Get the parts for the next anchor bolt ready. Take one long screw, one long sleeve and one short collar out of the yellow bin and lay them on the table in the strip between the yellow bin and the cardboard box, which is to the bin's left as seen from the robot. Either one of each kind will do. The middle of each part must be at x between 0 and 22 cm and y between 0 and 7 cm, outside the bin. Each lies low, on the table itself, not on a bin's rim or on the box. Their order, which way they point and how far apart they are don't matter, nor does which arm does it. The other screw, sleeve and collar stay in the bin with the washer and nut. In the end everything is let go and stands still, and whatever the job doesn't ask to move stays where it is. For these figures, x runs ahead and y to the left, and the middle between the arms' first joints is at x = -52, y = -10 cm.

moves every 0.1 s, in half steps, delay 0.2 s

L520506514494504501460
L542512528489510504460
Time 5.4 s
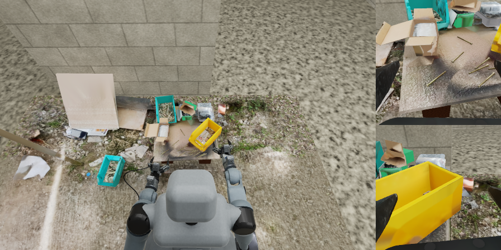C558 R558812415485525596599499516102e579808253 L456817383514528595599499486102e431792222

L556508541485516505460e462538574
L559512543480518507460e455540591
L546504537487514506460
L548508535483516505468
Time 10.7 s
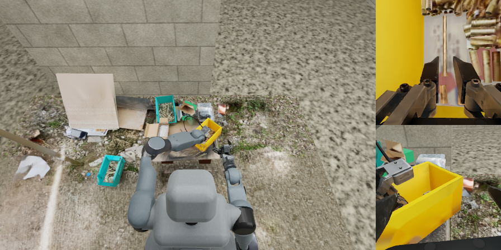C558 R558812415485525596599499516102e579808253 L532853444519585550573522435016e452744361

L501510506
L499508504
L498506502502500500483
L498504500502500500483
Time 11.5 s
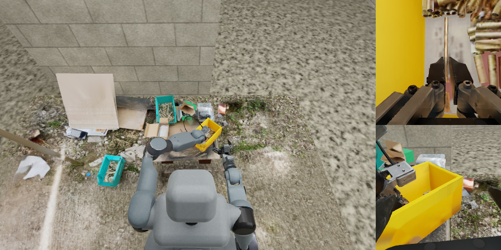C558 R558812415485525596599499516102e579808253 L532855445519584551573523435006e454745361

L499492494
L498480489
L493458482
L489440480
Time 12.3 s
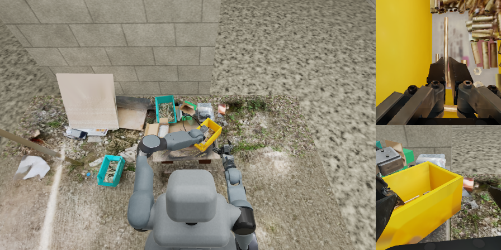C558 R558812415485525596599499516102e579808253 L528845440518584551573523435006e446739361

L504496499
L502496502
L502496502
L502496502
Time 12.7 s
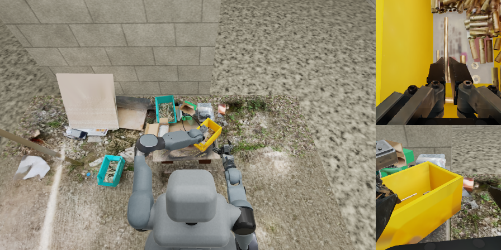C558 R558812415485525596599499516102e579808253 L528842439519584551572523435006e443737361

L502496502
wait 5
L490480490498498500494
L478460478498494498494
L459440466499488496494
L452434453497486495494
L452444453497488493494e439448487
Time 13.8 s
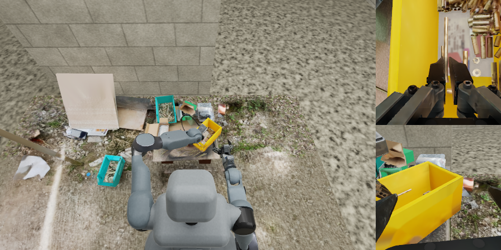C558 R558812415485525596599499516102e579808253 L524836437517584551575522438006e438733361

L455458457497488493494e448450484
L446468462498486498494
L468480474498492498494
L466492473498492498494
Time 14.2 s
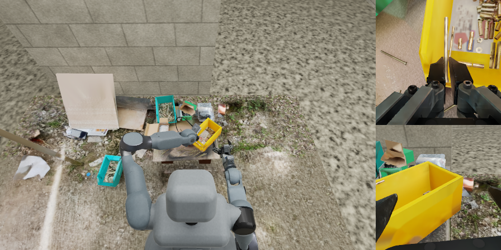C558 R558812415485525596599499516102e579808253 L513826429515585551583517447006e426725358

L449498470497486495494e457482480
L433500465497484495494e446482474
L460500476498492498494
L464516477496492497494
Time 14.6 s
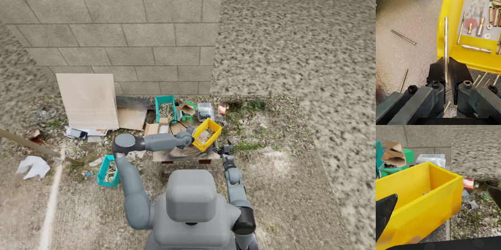C558 R558812415485525596599499516102e579808253 L504824423513585551588514454006e418723354

L452528475497488495494
L434538472497484495494
L461526479498492498494
L466532484498494500494
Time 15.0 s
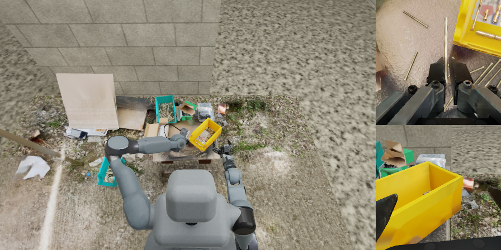C558 R558812415485525596599499516102e579808253 L494826419511585551592511462006e410723350

L460544485498490498494
L445560480496486497494
L466540484496492497494
L472542487e482530485
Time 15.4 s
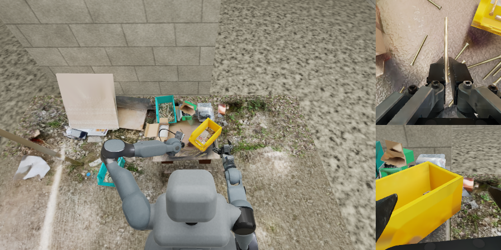C558 R558812415485525596599499516102e579808253 L486834416509586551595509469006e405727347

L469552490500496498494e481538484
L460562487498494500494
L471544493
L478536496
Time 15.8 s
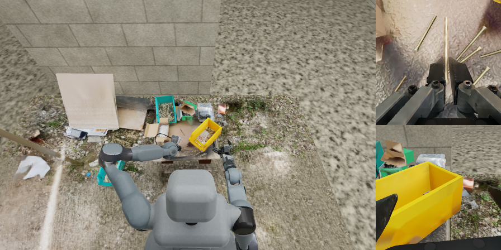C558 R558812415485525596599499516102e579808253 L480843414508586550596507472006e401732344

L484534499
L484534497
L486528499
L490524498e495520493
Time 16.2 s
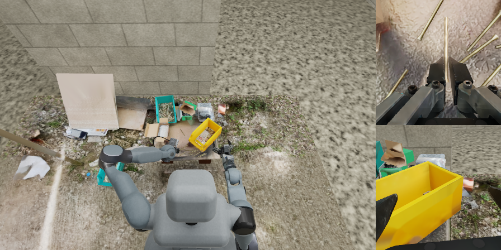C558 R558812415485525596599499516102e579808253 L476850413508586550596507472006e401736343

L490520498e495518493
L490516498
L490514500
L492514501
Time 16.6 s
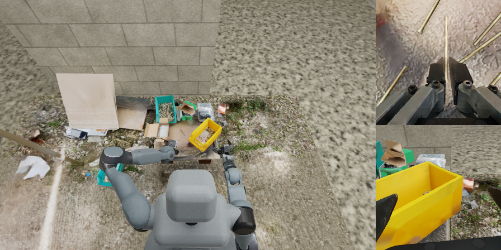C558 R558812415485525596599499516102e579808253 L475854412508586550596507472006e400739343

L494512499
L496506499500498500514
L498502500500500500512
L498500498500500500509
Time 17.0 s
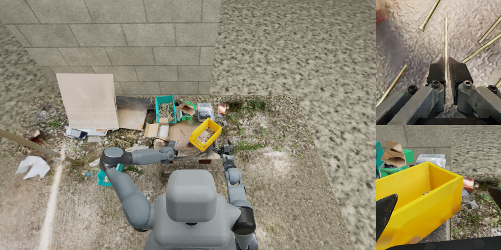C558 R558812415485525596599499516102e579808253 L474856412508586550596507473007e400739343

hold
hold
hold
hold
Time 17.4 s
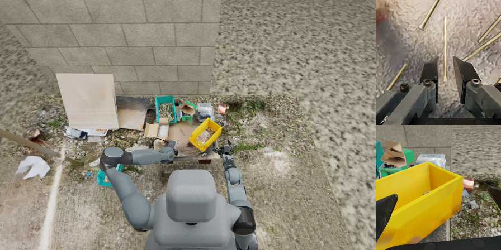C558 R558812415485525596599499516102e579808253 L474856412508586550596507473016e400739343

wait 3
L505484495
L512468490
L542452495498504500500
L565442502498506498500
L577444514502514498500
L570458515502522500500e521496516
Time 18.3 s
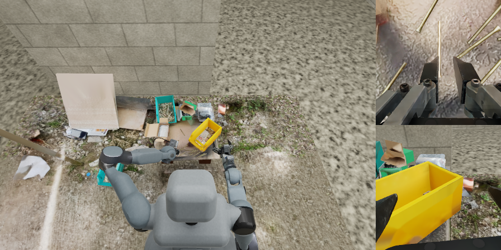C558 R558812415485525596599499516102e579808253 L478849411507587549596508472016e401737343

L564466518500522500500e521498516
L538480515500510500500
L539482519502514500500
L553482522500524500500
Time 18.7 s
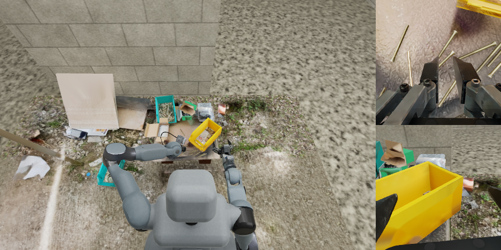C558 R558812415485525596599499516102e579808253 L492841413514586548591507460016e405735347

L556480527502524500500
L553488530502522502500
L561496532500524502500
L557498535502522500500
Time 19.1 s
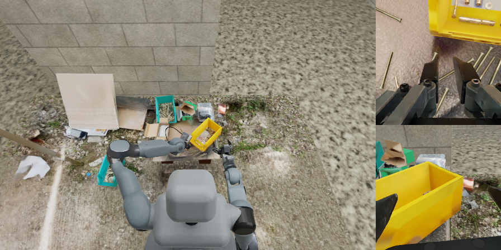C558 R558812415485525596599499516102e579808253 L504837417523586545583508444016e412732351

L548510537502518502500e556484527
L550524536500516502500e566486528
L550524538502516502500
L525518529502510502500
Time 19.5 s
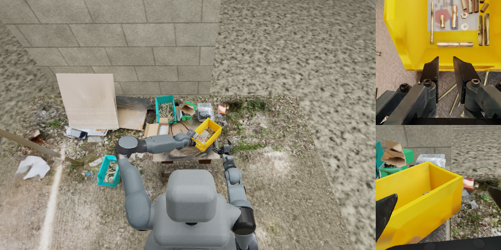C558 R558812415485525596599499516102e579808253 L516838422529586541574507433016e421731356

L516522521
L515528517
L518528513e537506511
L512522514e531500508
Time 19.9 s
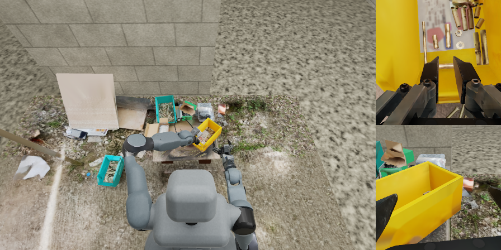C558 R558812415485525596599499516102e579808253 L522842427531586540569509428016e430732359

L508516514
L506512511
L509514506
L509514508
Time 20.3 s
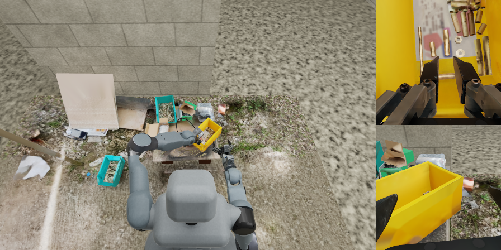C558 R558812415485525596599499516102e579808253 L525846430531586540569509428016e435733360

L509514508
L507512507
L504508503
L502504502
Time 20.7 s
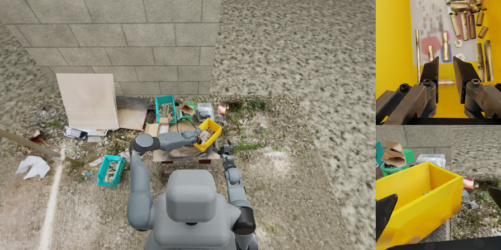C558 R558812415485525596599499516102e579808253 L526848431531586540569509429016e437735361

hold
hold
hold
hold
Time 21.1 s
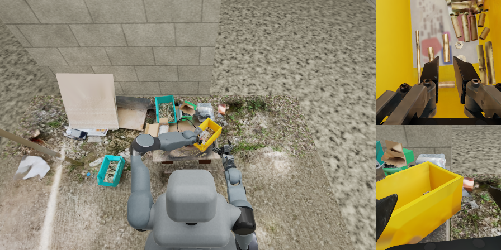C558 R558812415485525596599499516102e579808253 L527849431531586540569509429016e438736361

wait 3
L504512503498494498500
L507524507495488495500
L509524508495492495500
L506516513
L504510513
L503508507
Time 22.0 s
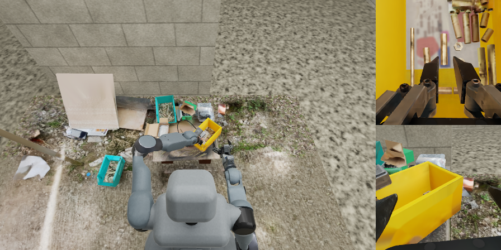C558 R558812415485525596599499516102e579808253 L528853432531587539573505432016e440739361

L501508504
L501506504
L502504502500498500483
L500502500500498500483
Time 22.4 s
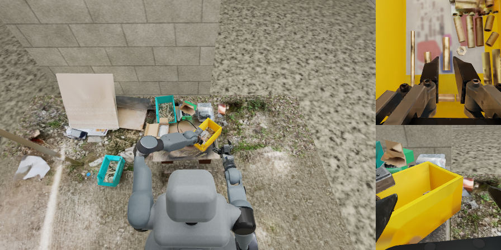C558 R558812415485525596599499516102e579808253 L529855434531587539573505432016e442740361

L500502500500500500491
L500500500500500500493
L500500500500500500493
L500500498500500500493
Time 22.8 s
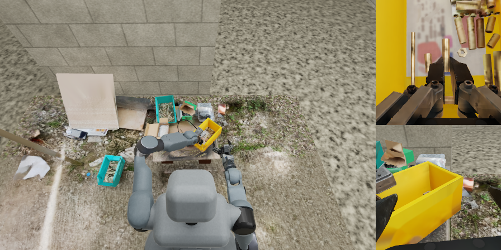C558 R558812415485525596599499516102e579808253 L529855434531586540573505432007e442740361

L498488498
L497476495
L491454494
L487438492
L487436492
L488444490500498498493
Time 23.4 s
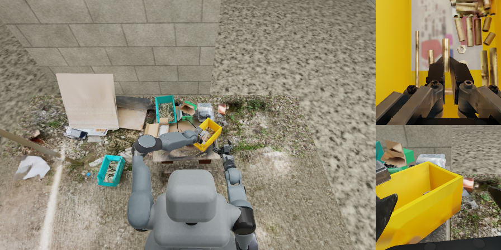C558 R558812415485525596599499516102e579808253 L527850433530587540573506432007e439737361

L493468493
L501488496
L503498496
hold
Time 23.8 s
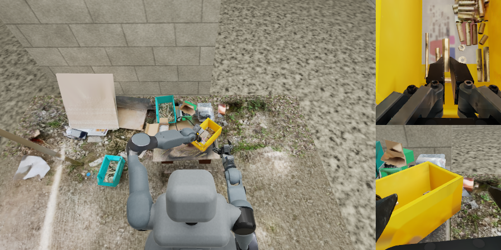C558 R558812415485525596599499516102e579808253 L525841432530586540574505433007e434731360

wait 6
L488474498500498502493
L479450494500494502493
L460426495502486500493
L445420488502480500493
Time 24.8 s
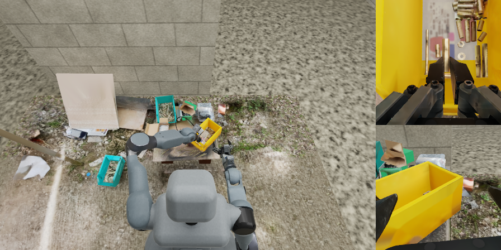C558 R558812415485525596599499516102e579808253 L523838431529587540575505434007e432730360

L438442493500482500493
L442468497500484498493e462462483
L433484500500482500493e466466484
L455490502502490502493
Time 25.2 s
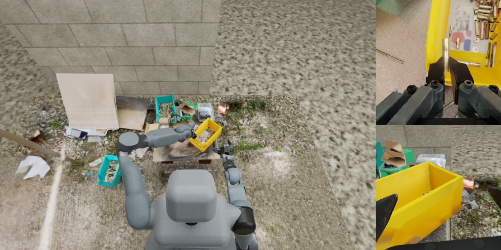C558 R558812415485525596599499516102e579808253 L511825430523587544584506445007e422722356

L460510505502490502493
L448528507500486500493
L431538510498482500493
L454526506500488502493e491502496
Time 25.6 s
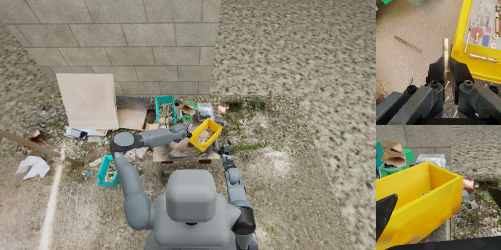C558 R558812415485525596599499516102e579808253 L501824431518586547588507454007e417719354

L464532508500488502493e500506500
L457542512502486500493
L445556514500484502493
L458540509500490502493
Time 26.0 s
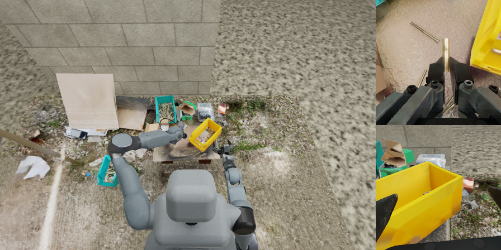C558 R558812415485525596599499516102e579808253 L492831433514586549593506463007e415721353

L468540510500492500493
L463552514500492500493
L455560512500492502493
L466544510
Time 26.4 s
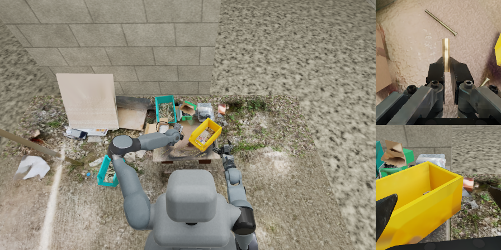C558 R558812415485525596599499516102e579808253 L484839435510586549595506470007e414726353

L476536508e495530495
L482534507e497530495
L485532503
L489524506
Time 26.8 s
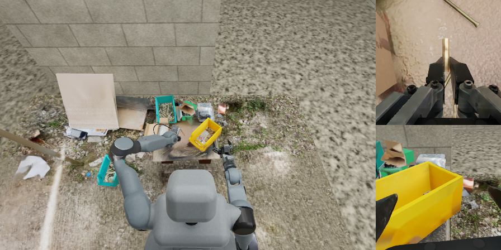C558 R558812415485525596599499516102e579808253 L478848436508586550596507472007e413731352

L491520506
L491518502
L493516503
L493516503
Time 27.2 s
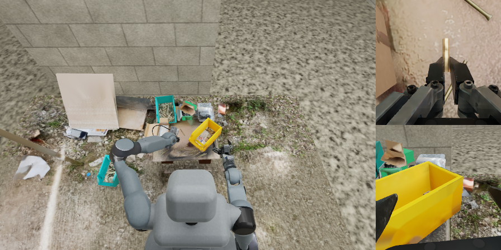C558 R558812415485525596599499516102e579808253 L476853437508587549596507473007e413734352

L495512503
L500508502
L500508502
L500504500502500500514
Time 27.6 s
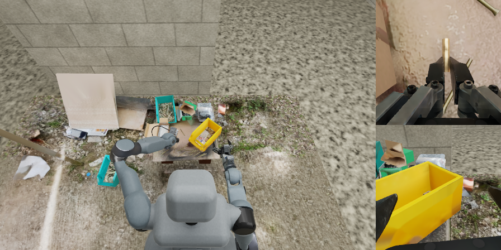C558 R558812415485525596599499516102e579808253 L475855437508587549596507473007e414736352

L500500500500500500511
L500500498500500500508
hold
hold
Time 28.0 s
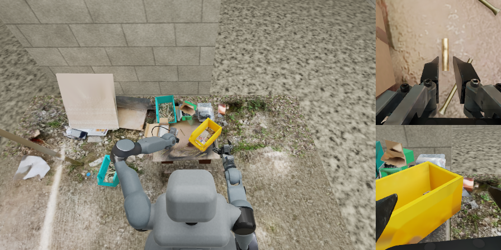C558 R558812415485525596599499516102e579808253 L475855437508586550596507473016e414736352

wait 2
L506486491
L510472481
L534458470500504500500
L550450460
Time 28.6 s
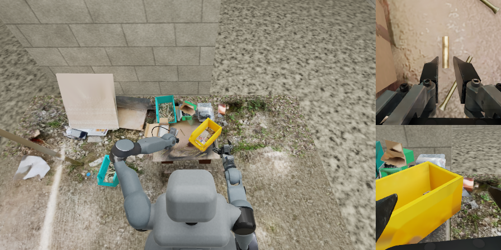C558 R558812415485525596599499516102e579808253 L475854436507586550596507473017e413735352

L563454459502510502500
L562460463503516505500
L561464465503518505500e506496503
L563468467503520505500e509500506
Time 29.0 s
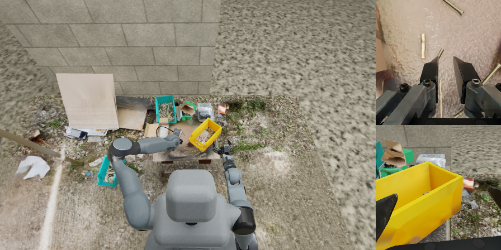C558 R558812415485525596599499516102e579808253 L485844428508586550594510468017e413730352

L569472470501520504500
L568474472503520507500
L573480489505522505500
L574494497503522507500
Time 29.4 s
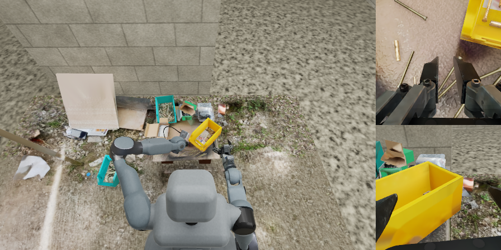C558 R558812415485525596599499516102e579808253 L496839423511586550590514458017e416729354

L568500506503518507500
L559512523505516505500
L550526536503514505500
L540532536501510506500
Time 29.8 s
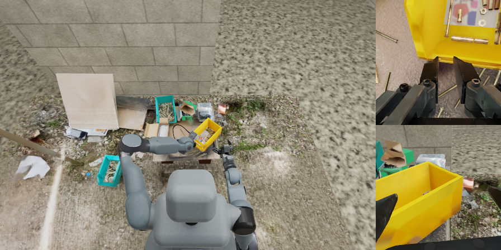C558 R558812415485525596599499516102e579808253 L511837422515585551582518445017e425728358

L526520527501506504500
L516520523
L510524522
L511524520
